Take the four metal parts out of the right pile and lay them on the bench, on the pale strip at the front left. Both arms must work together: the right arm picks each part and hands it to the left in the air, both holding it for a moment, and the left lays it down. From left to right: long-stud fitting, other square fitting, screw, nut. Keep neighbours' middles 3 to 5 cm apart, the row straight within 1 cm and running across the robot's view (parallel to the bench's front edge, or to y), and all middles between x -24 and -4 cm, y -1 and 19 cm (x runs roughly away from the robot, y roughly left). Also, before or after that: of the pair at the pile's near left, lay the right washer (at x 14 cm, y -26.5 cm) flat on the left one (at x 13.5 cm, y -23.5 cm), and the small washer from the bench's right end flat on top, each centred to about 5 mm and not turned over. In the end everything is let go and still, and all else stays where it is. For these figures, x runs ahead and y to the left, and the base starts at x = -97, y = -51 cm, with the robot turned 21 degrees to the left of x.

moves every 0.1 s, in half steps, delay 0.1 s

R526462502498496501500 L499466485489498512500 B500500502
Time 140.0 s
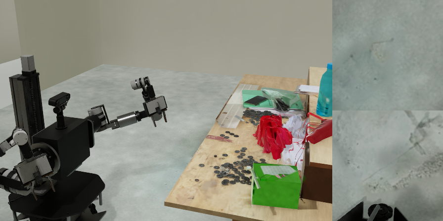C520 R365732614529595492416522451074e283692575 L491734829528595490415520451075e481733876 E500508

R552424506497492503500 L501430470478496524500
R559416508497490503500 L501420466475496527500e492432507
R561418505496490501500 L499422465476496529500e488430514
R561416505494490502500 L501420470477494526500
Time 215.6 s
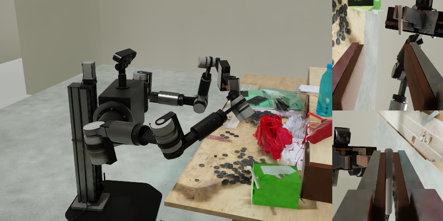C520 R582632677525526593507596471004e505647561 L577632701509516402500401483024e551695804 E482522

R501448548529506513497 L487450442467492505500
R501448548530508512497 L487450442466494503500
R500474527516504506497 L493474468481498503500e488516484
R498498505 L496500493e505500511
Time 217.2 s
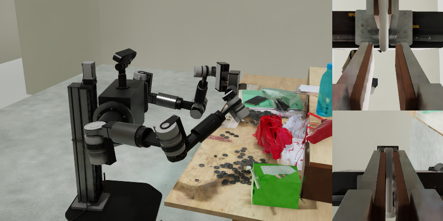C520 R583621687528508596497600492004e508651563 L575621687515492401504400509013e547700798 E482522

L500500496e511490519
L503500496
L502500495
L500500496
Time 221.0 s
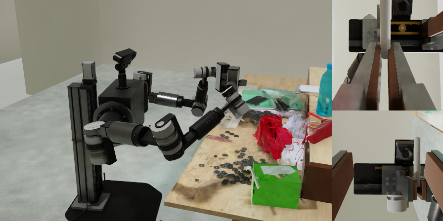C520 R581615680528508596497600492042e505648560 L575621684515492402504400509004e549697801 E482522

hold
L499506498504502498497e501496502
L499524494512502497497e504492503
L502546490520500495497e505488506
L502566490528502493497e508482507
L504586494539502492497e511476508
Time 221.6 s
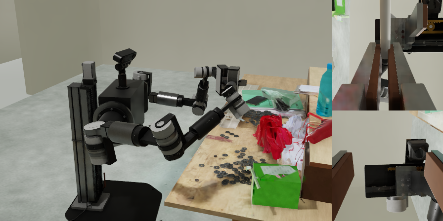C520 R581615680528508596497600492042e505648560 L575630683514504401500400496004e550695802 E482522

L505600502545504491497e512470510
L505608515548506490497e512468512
L507618532555506489497e512464512
L509618549557508490497e513462514
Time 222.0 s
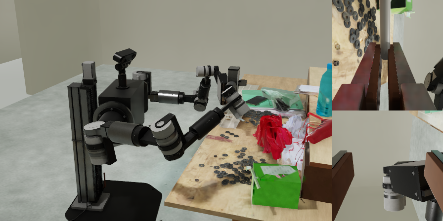C520 R581615680528508596497600492042e505648560 L576654685512539409492409460004e553689804 E482522

L511610568559510489497e512460514
L512600588560510491497e512458514
L512588601559512493497e510458515
L511572613558512496497e510458515
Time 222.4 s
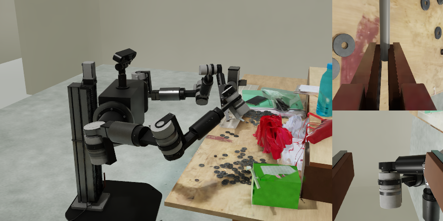C520 R581615680528508596497600492042e505648560 L578679703510576436481438424004e555681807 E482522

L509554618555512498497e508460516
L509538618551512500497e508462516
L505522615546510502497e505464515
L503510606540510505497e504468513
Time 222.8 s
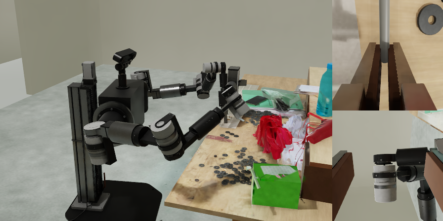C520 R581615680528508596497600492042e505648560 L580691730506596472472475407004e557672811 E482522

L501502593536508505497e503472510
L501496575529506504497e502478508
L501494553519504502497e501484506
L499494530510502502497e501492506
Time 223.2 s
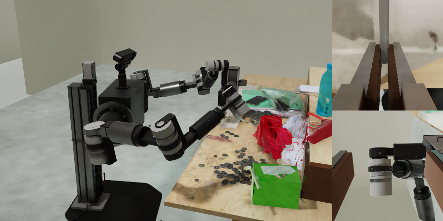C520 R581615680528508596497600492042e505648560 L580691749501600497467498406004e557667813 E482522

L500496509e501496502
hold
hold
hold
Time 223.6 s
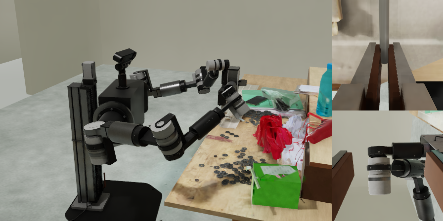C520 R581615680528508596497600492042e505647560 L580691752500600500467500406004e558666813 E482522

hold
R495510504496498500500e501496502
R484540517483494497500e501490506
R468576527468488493500e503482512
R458610527454482492500e504476518
R452636517445480491500e506470522
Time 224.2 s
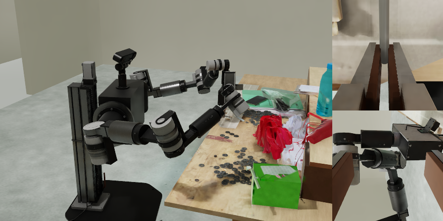C520 R577624684524521595501598478042e505646561 L580691752500600500467500406004e558666813 E482522

R450654498436478491500e504466522
R450660471429476492500e504462527
R455654440426476494500e502460528
R462640414424478495500e501458529
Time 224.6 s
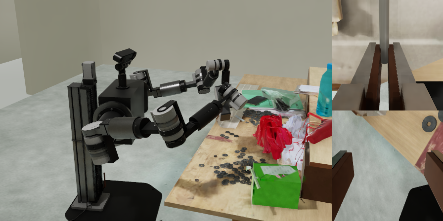C520 R565663680509570571516570430042e506637567 L580691752500600500467500406004e558666813 E482522

R469612395428482498500e501460529
R475584385431484500500e500464527
R481558389438488501500e499466525
R486534402450494502500e496470520
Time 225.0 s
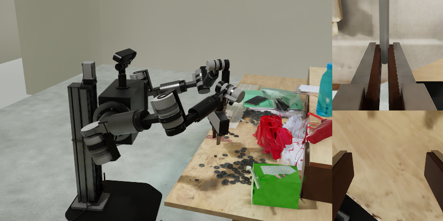C520 R558686659503596529528527408042e506630573 L580691752500600500467500406004e558666813 E482522

R490516425465496501500e495478513
R495506458480496501500e497488508
R498502487493498499500e500496504
hold
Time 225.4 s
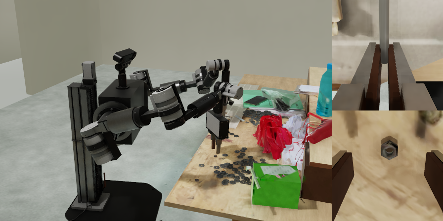C520 R556691642501600501532501405042e506625576 L580691752500600500467500406004e558666813 E482522

hold
hold
hold
R500504500500502500477 L500506500
R500508500500504500477 L500512500
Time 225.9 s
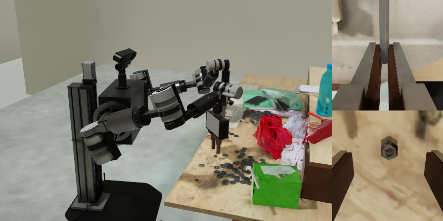C520 R556691642501600501531500405033e506625576 L580691751501600500467500406004e558666813 E482522

R499508498498502501494 L498512501
R500508500 L498510501
R500508500500502500500 L500508500
R500508500 L500508500
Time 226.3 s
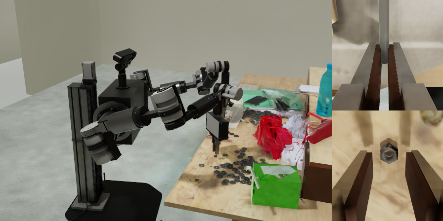C520 R556693642501600500530500405019e506626576 L580693752501600500466500406004e558668814 E482522

R500506500 L500508500
R500506500500502500500 L500508500
R500504500 L500506500
R499504498 L500506500
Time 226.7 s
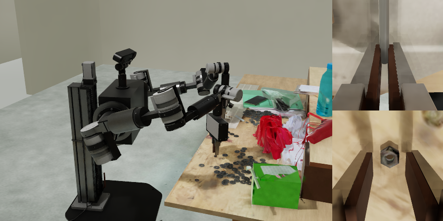C520 R556694642501600500528500404019e506627576 L580695751501600500466500406004e558669814 E482522

R500504500 L501506502
R500504500 L501504502
R500504500500502500500 L500504500
R500504500 L500504500
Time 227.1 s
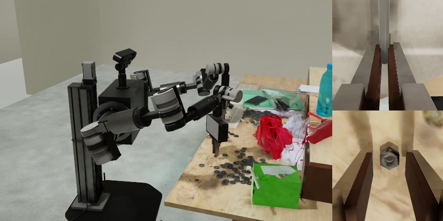C520 R556695642501600500528500404019e506627576 L580696752501600500466500406004e558670814 E482522

R500504500 L500504500
R500504500 L500506500
R500504500500502500500 L500506500
R499504498 L500504500
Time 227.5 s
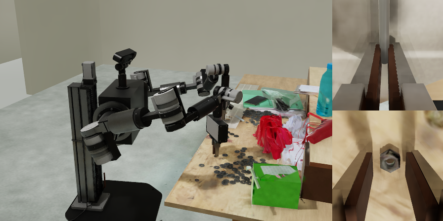C520 R556696642501600500527500404019e506627575 L580697751501600500466500406004e558671814 E482522

R501504497 L500504500
L500504500
R500502500
hold
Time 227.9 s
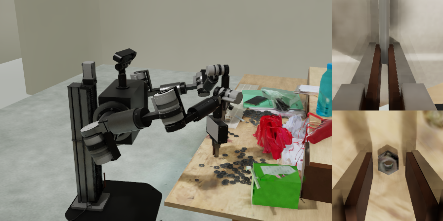C520 R556697642501600500527500404019e506628575 L580698751501600500466500406004e558671814 E482522

hold
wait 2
R500500500500502500489 L500500500500500500516
R500498500500502500489 L500500500500500500516
L500500500500500500507
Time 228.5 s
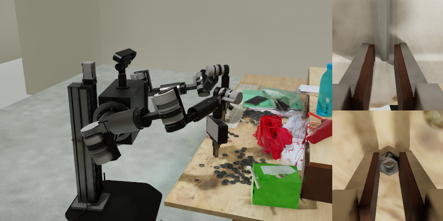C520 R556697642501600500526500403011e506628575 L580698751500600500467500406012e558671814 E482522

hold
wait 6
R500480500 L500480500
R500460500 L500460500
R509452518515504499500 L501450479484500503500
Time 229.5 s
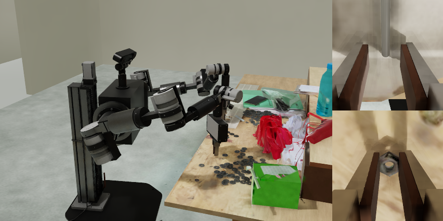C520 R556694642501600500526500403011e506627575 L580695752500600500467500406019e558670814 E482522

R519448533530508501500 L502446459469498509500
R520448532531508500500 L503446456468498511500
R520448532531508500500 L502446454468500511500
R520448532531510500500 L502446454467500510500
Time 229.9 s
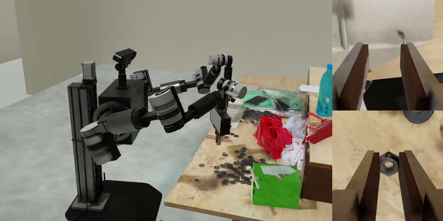C520 R559682649502598521521520404011e505627573 L581684743494597479469478408019e558666814 E482522

R519448535531510500500 L503446456467498510500
R519450533531510500500 L503448456468500511500
R520450532531510500500 L503448456468500511500
R520448532531508500500 L502446454465498510500
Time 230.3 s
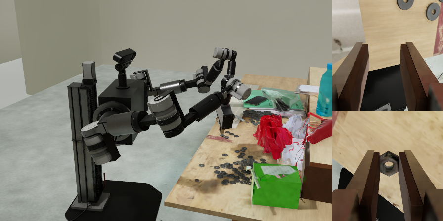C520 R564671657504590544513543411011e504630570 L581672733486588454472452417019e558665815 E482522

R520448532531510500500 L503446456467498510500
R520448532531510500500 L504448458468500511500
R520448532531508500500 L502448454468500511500
R519448531531510500500 L502448454468500511500
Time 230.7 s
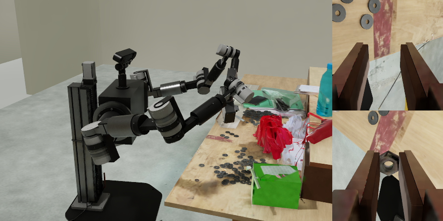C520 R569659664508576564507564424011e505635567 L582660722480571433478430432019e557666814 E482522

R518448531531510500500 L503446456468500511500
R518448533531508500500 L501448457467498510500
R520448532531508500500 L501448457467498510500
R519450531531510500500 L501448457468500511500
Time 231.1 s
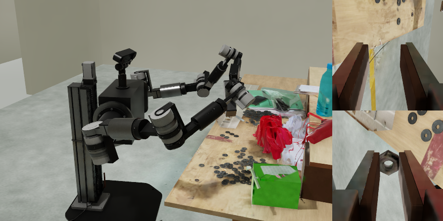C520 R573646672514558581502581442011e505640565 L583648712476549416485413453019e557670812 E482522

R519450531531510500500 L503448456468500511500
R518448531531508500500 L503448456468500511500
R518448533531508500500 L503448456467500510500
R518450533531510500500 L503448456467500510500
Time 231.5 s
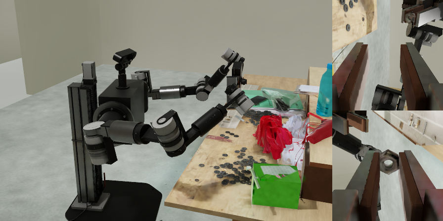C520 R578634679520536591499593464011e507646563 L584636702474524407493403477019e555675808 E482522

R519450531531510500500 L500448455468500511500
R519450531531508500500 L500448455468498511500
R518450533531508500500 L501448457467498510500
R509474518516504501500 L500474478483500506500
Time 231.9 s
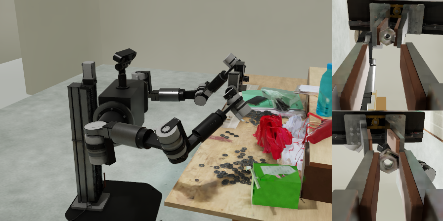C520 R583622686528512595497599488011e509653564 L584624692474497403501400503019e553680802 E482522

R499498503 L497498495
hold
hold
L501498497
L500498496
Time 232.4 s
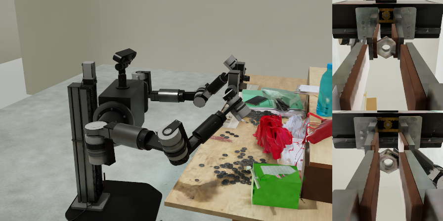C520 R583621687528508596497600492011e510655565 L584622690474492404503400507019e552681799 E482522

L498498496
L498500496
L500500496
L499498494
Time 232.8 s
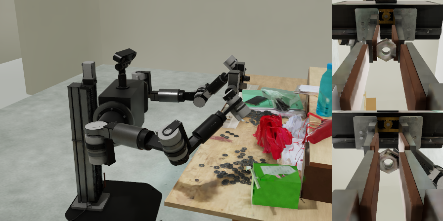C520 R583621687528508596497600492011e510655565 L584622689474492404504400507019e551681799 E482522

L497498495
L498498496
L500498496
L500498496e504494509
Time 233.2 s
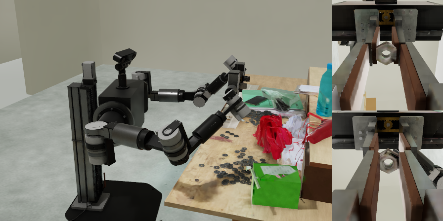C520 R583621687528508596497600492011e510655565 L584622688474492404504400507019e551680798 E482522

L500498496e505494511
L501500497
hold
hold
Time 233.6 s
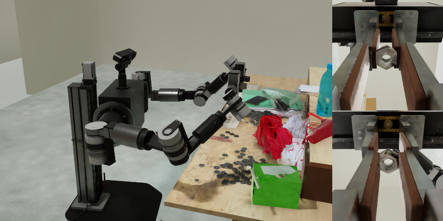C520 R583621687528508596497600492011e510655565 L584622687474492404504400507019e552680799 E482522

hold
hold
L500498500498502501489
L500498500498502501489
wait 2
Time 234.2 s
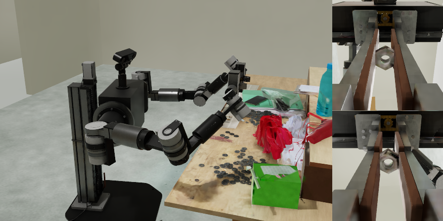C520 R583621687528508596497600492011e510655565 L584622687473491404504400508011e552679799 E482522

hold
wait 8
R500500500500500500531
R500500500500500500531
R500498500500500500512
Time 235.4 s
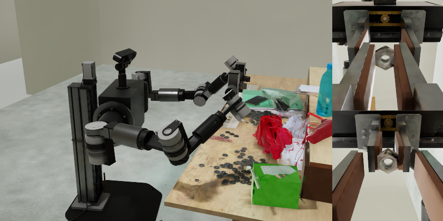C520 R583621687528508596497600492035e510655565 L584622687473491404504400508011e552679799 E482522

hold
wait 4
R492476475
R485452447
R492468466
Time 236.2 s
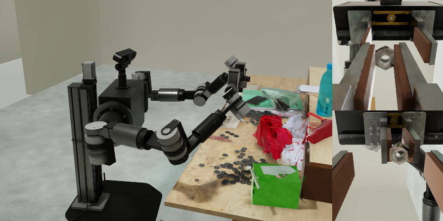C520 R582617684528509596496600492041e509654564 L584622688473491404504400508011e552679799 E482522

R499492494
hold
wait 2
L496508497504500498500e500502500
L490532494512500492500e498500496
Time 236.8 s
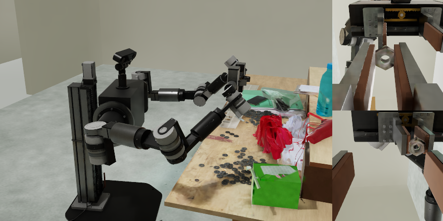C520 R581614681528508596497600492041e507652562 L584622687473492404504400507011e552679799 E482522

L486564489523502484500e496498493
L484592490533502477500e497494488
L485612496542502473500e495496485
L489630510550504471500e493494481
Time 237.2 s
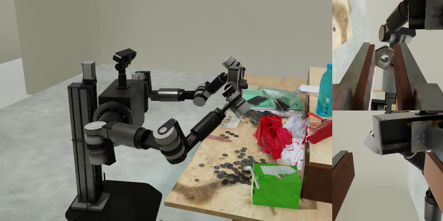C520 R581614681528508596497600492041e507652562 L581639686473517405489402486011e551679797 E482522

L495636527555504471500e492494479
L503636547559502471500e491494478
L509630569565500473500e491494478
L512612588566498475500e489492478
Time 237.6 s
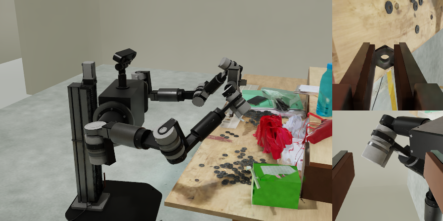C520 R581614681528508596497600492041e507652562 L581670695480563425468423445011e549678792 E482522

L513590600563498478500e489492478
L512568610563496483500e489490478
L507544610558492487500e489492478
L502524604550490489500e491494482
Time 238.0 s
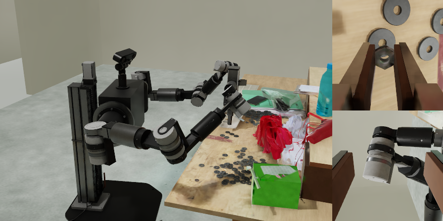C520 R581614681528508596497600492041e507652562 L583689719493593465461465415011e547676788 E482522

L496510591543492492500e493496486
L493500572535492494500e493494486
L492496553525492497500e495496489
L494496529514496497500e497498495
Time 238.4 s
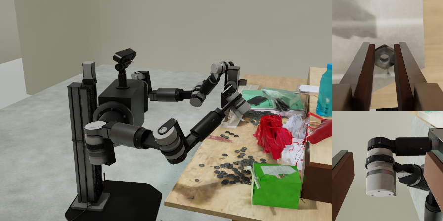C520 R581614681528508596497600492041e507652562 L582691738500600496466496406011e545675784 E482522

L497498508e499498498
hold
hold
hold
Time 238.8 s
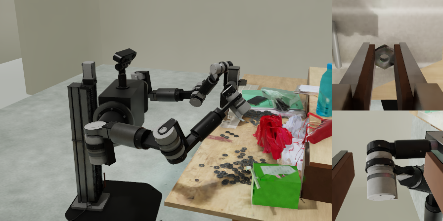C520 R581614681528508596497600492041e507652562 L582691741501600500467500406011e545675784 E482522

hold
R502510504495500498500e502496504
R508544512482496491500e506492513
R512584521466492485500e511484523
R517622521451488482500e517476534
R519650511438482477500e519472544
